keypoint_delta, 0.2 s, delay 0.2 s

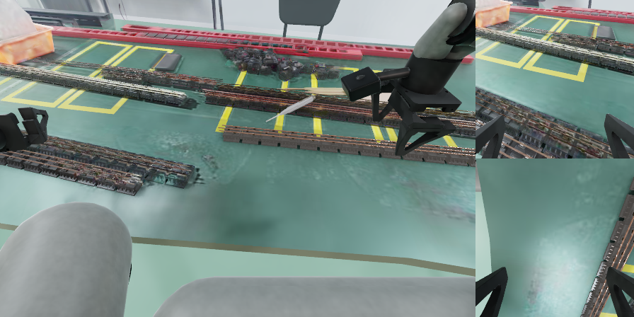R 268 261 321, 0 100 1, 0 -1 100, 89. L -442 283 391, -17 26 95, 98 1 18, 89. Base. Camera 442, 0 72 70, 100 0 0

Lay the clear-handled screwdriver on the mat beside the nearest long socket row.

L500500500500500500500500500 B519507500
